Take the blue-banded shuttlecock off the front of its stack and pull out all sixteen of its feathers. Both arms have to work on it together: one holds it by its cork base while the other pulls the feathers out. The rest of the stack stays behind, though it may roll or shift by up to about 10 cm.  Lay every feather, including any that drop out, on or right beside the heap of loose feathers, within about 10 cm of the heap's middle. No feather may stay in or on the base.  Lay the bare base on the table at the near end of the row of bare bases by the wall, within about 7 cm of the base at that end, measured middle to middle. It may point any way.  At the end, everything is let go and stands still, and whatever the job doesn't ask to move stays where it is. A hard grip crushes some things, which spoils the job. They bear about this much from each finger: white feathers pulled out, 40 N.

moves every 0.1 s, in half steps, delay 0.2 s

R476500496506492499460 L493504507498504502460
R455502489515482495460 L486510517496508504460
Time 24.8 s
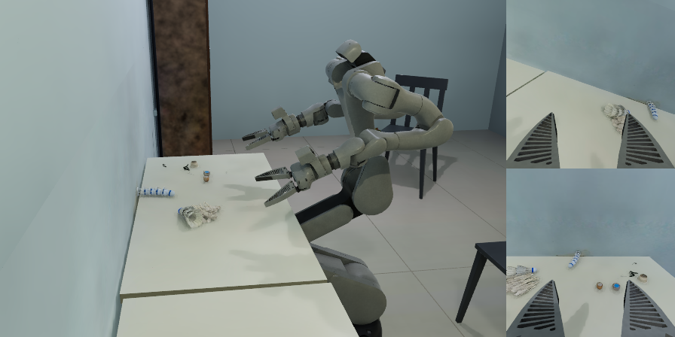C521 R486661760408536489488500599119e649623760 L502664633408538491478469592120e662620664

R434496477519474496460 L477516526493514507460e503514434
R425492468521472496460 L470518533493518509460e498520417
R444490476514480497462 L479514526493514505460
R447492470516480498485 L477512528493514507476
R442500462519474496500 L473516531491516509493
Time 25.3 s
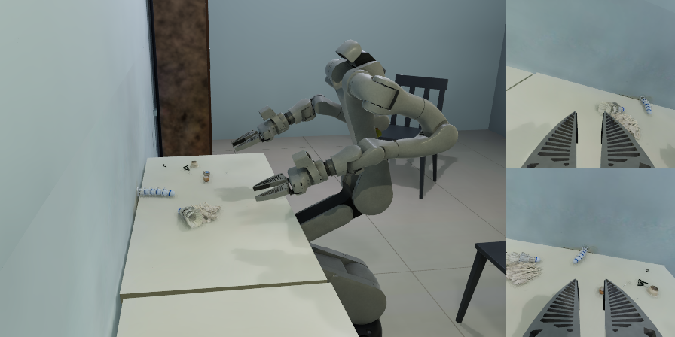C521 R475663757412543480472489595037e632642772 L498667638406535498488472595036e661622654

R453498471514480497500 L477512524493512507500e486520460
R453498471516480498500 L475512526493514507500e484522458
R450508459521474494500 L472516535493518507500
R461504468517480496500 L477512526493512505500
R459502468516480498500 L477512526493512507500
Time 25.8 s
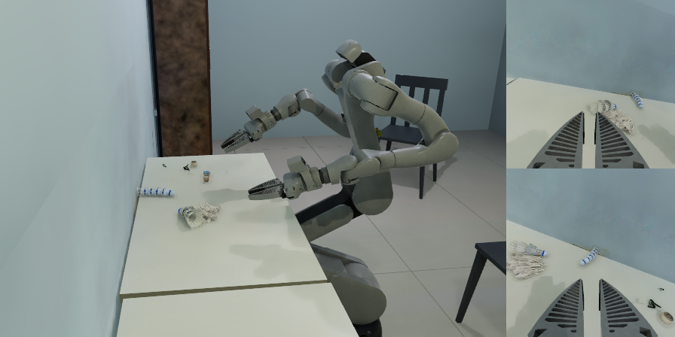C521 R463665747420552469452476585028e604654788 L492672645405529509503478598020e658628645

R457512453519474494500 L472518533491518509500
R465504470517482496500 L477512524493514507500
R463500472518482498500e401474548 L475510526493514507500
R461510454521474494500e382460550 L470516533491516509500
R464502480516484498500 L477512524493512505500
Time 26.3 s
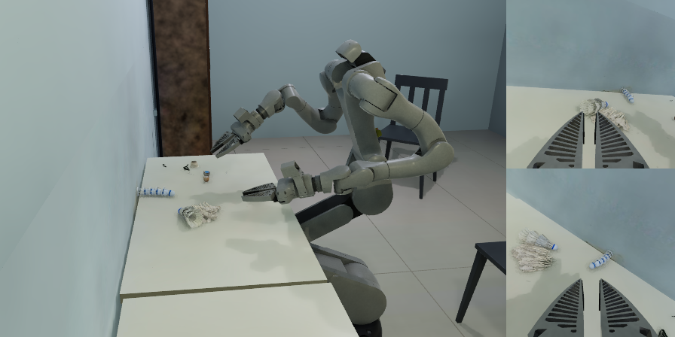C521 R456667739427558464439469573028e580653799 L487675651405525517513484598020e653633639

R462496478516484500500 L477510524493512507500
R467512454521474494500 L472518533491518509500
R455508451525470495500 L473518531493516509500
R444496456526472497500 L477510524493512507500
R445492452524472498500 L486504515496508504500
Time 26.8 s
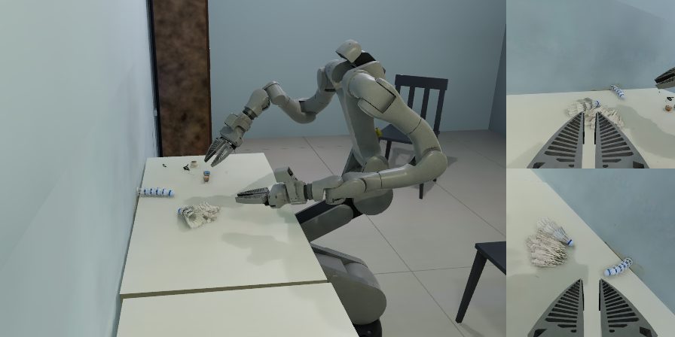C521 R449674725442570460421463549028e554643806 L481680658406520529527492596020e645639634

R440482454524472500500 L493500505
R443482452524472500500e389418481
R443482448522472500500
R443478446522470500500
R452484441522470498500
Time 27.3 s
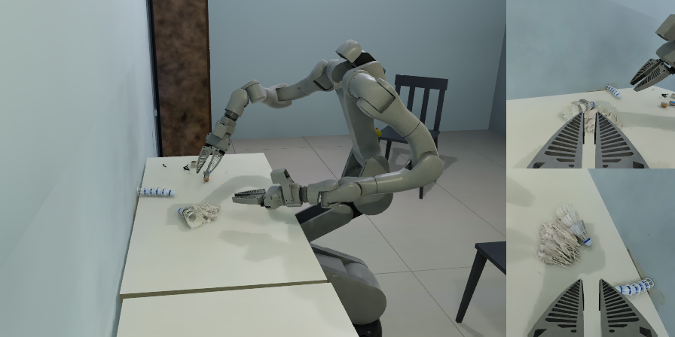C521 R443680712458583463409462518028e527627802 L480681660407519532531494595020e642642631

R456486437522470498500
R460492436520470498500
R464496436521468496500
R470502437522468496500
R472504437522468496500
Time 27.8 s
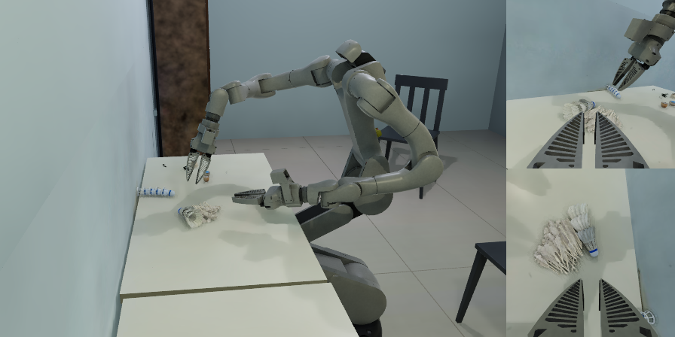C521 R436683699472592471407467486028e510613787 L480681660407519532531494595020e642642631

R478506441522470496500
R484500460514480497500
R489502467510484497500e482462442
R489510473512484497500e486462440
R483500468512484499500
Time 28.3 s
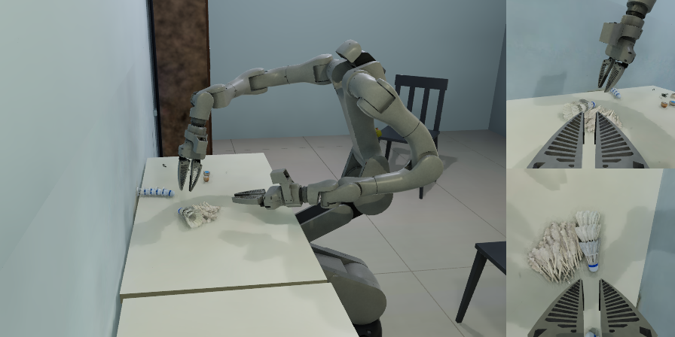C521 R433688688482597482411476462028e502606768 L480681660407519532531494595020e642642631

R489498471510486499500
R498502484506492499500
R497504490504492498500
R496508496506492499500e498480476
R497508494506492499500e497478472
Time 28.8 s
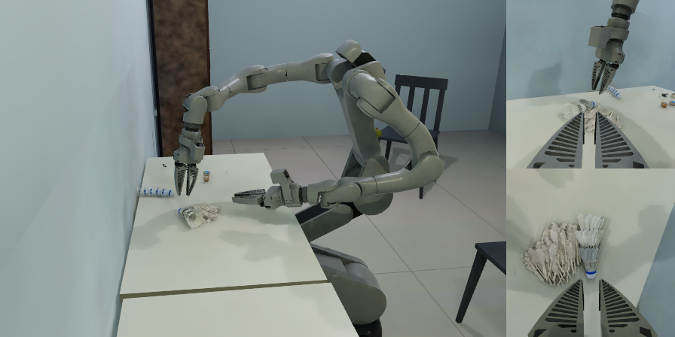C521 R430688683485598487414480452028e501601757 L480681660407519532531494595020e642642631

R491498487504494500500
R493500487504494500500
R499508490506492499500
R501506494504494498500
R502504498e499490492
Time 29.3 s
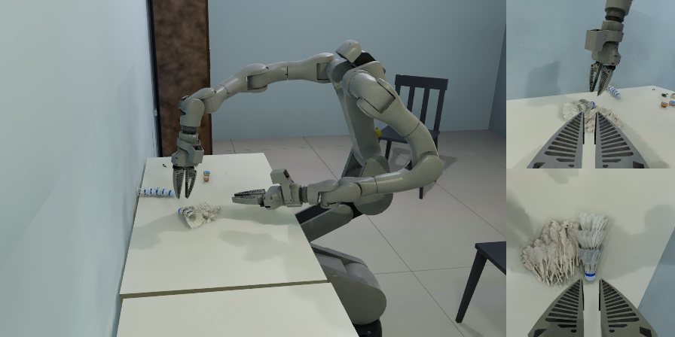C521 R429690682486599490417483447028e501599751 L480681660407519532531494595020e642642631

R502504502e498488502
R494494497
R496494498
hold
hold
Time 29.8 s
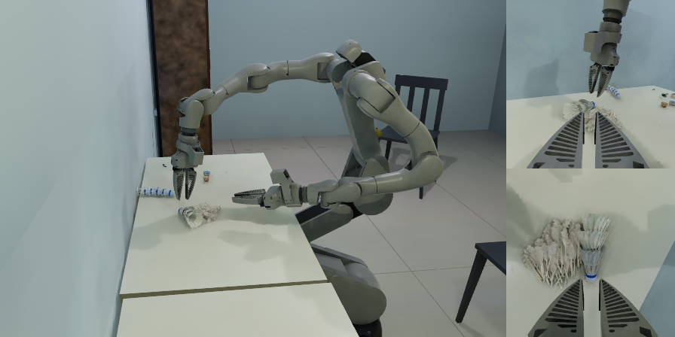C521 R430692681487599492418485445028e501599748 L480681660407519532531494595020e642642631

R492528499
R486558501498504500500
R496550504
R502546502
R496550498
R498544498
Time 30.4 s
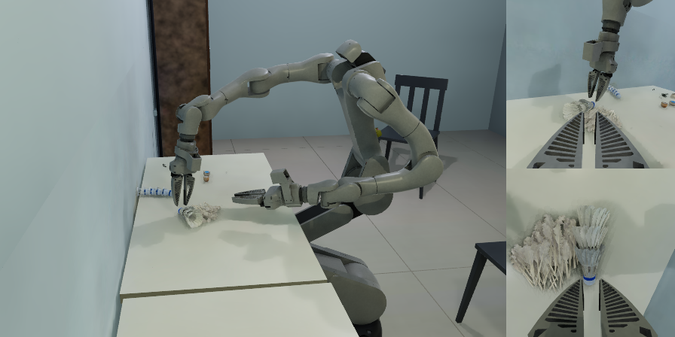C521 R428698681487599490417484447028e503603744 L480681660407519532531494595020e642642631

R504532496
R502516500
R502510502
R502502502502500500472
R502500504502500500472
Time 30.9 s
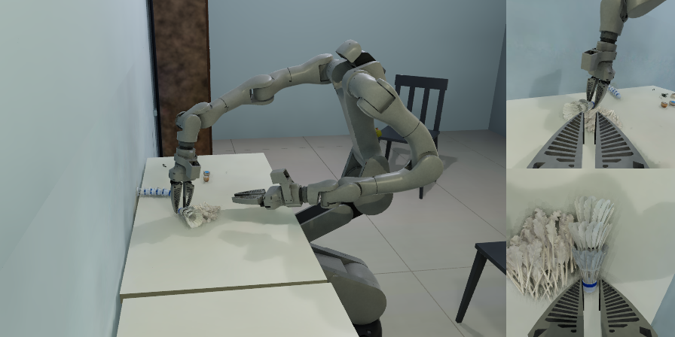C521 R427705680487599490417484447028e507608738 L480681660407519532531494595020e642642631

R499496506500500500481
R495494510500500500481
R484494522500500502481
R479494532
R469494547
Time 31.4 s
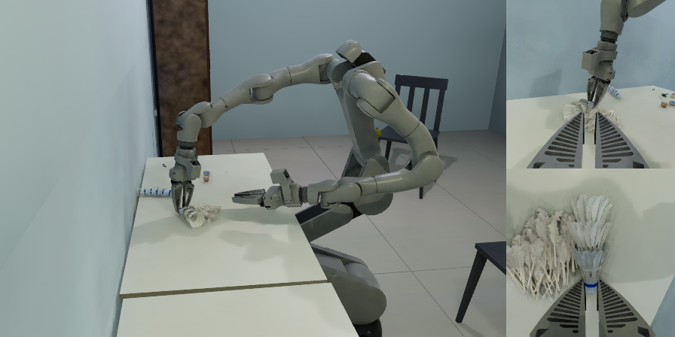C521 R427704681487599490417484446020e506608739 L480681660407519532531494595020e642642631

R465496549500502502490
R469498547e489490529
R483500532500500502490e489490527
R469462525499500506490e482474540
R470448537
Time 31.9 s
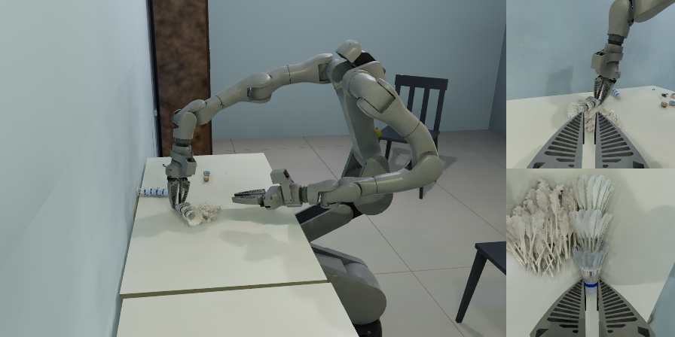C521 R421703690486599490418483446020e504606744 L480681660407519532531494595020e642642631

R476462534
R493484513e492488521
Re496496516
Re497498512
Re499500512
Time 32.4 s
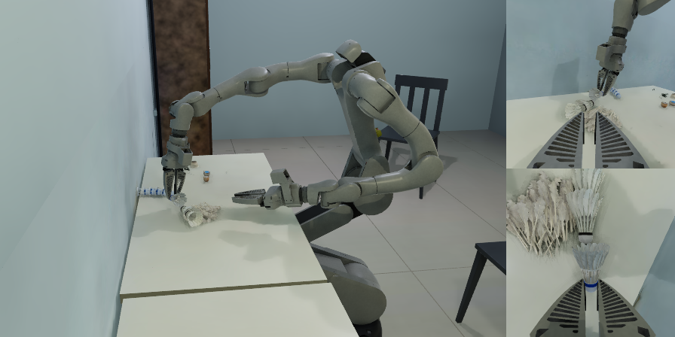C521 R417697696485598490417482447020e502602749 L480681660407519532531494595020e642642631

Re499502512
Re499502512
Re499502512
Re499502512
Re499502512
R510494505500502498490e495488514 L488504515496508504500
R521486508503504494490e492482515 L477508530491516509500
R528482519505506490490 L463508542486524515500
R536482522507508487490 L457510548484530516500
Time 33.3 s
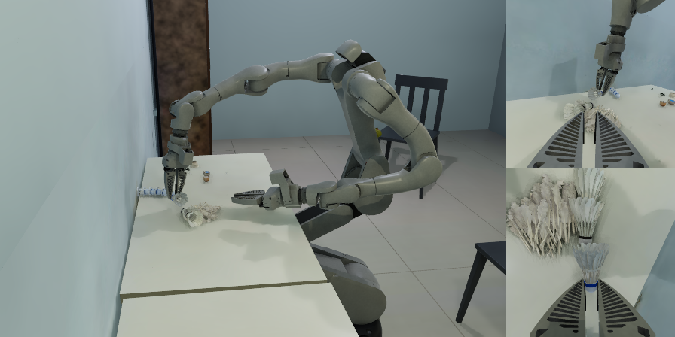C521 R419696696487599491417484447020e501600751 L478682662408518536536497593020e638644629

R540486524507508487490 L453510547482530516500
R542492522507508487490 L451510547482530516500
R544498525507508487490 L453512549482530518500
R542502524507508487490e495482506 L453512545482530518500
R526502517505506490490e498482502 L469504527489518511500
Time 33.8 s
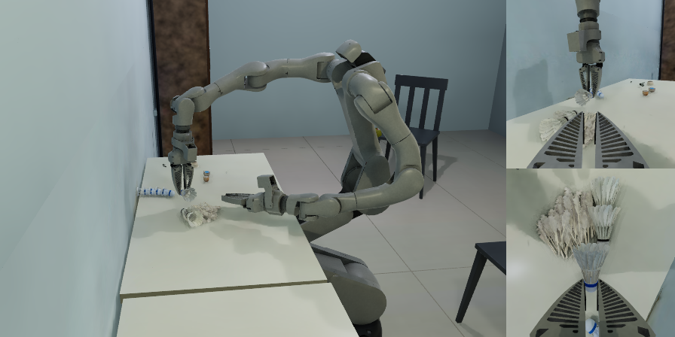C521 R430694700497600497413496451020e500596753 L468686675418513556558515580020e620650620

R517496510505504494490 L472504519489514509500
R519498508505504494490 L477512528489518509500
R525504513505504492490 L475510526491518511500
R519504512505504494490 L480506518493512509500
R517504510503504494490 L484508514493510507500
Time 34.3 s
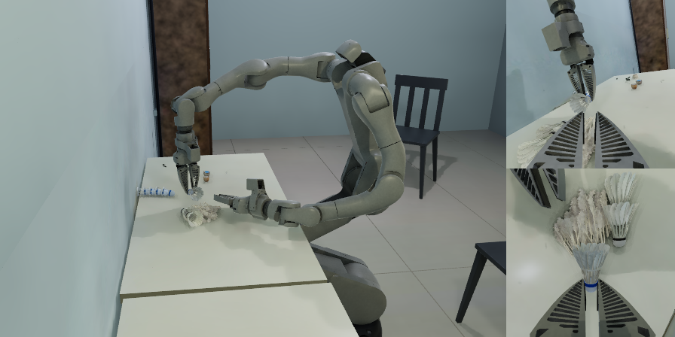C521 R435695704504600500411503454020e500594753 L462689681427512567567526569020e606653616

R517504508503502494490 L491510513493510505500
R515506508 L491510511493508505500
R511506507502502496490e498488498 L493508511496506504500
R509506507e498488496 L495508512496506504500
R500494498502502500490 L497508510496508504500
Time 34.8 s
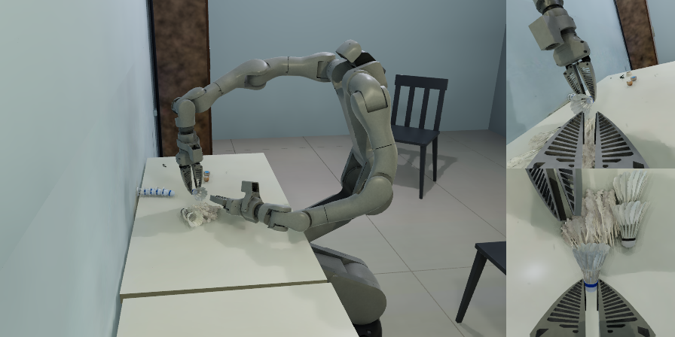C521 R439696706508600502411508456020e500594753 L459691684431512572571533563020e596654615

R506498499 L495508510496508504500
R506500501 L495506508
R504498500 L499504506
L501502506
L501502506
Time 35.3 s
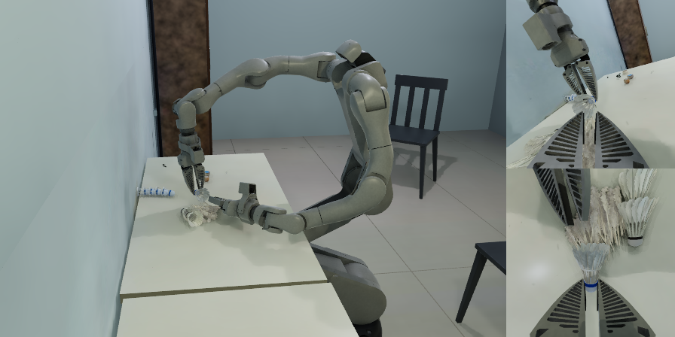C521 R441696706509600504411510456020e499593753 L457693685434512574573535559020e592654614

L501502506
L504502504
hold
hold
hold
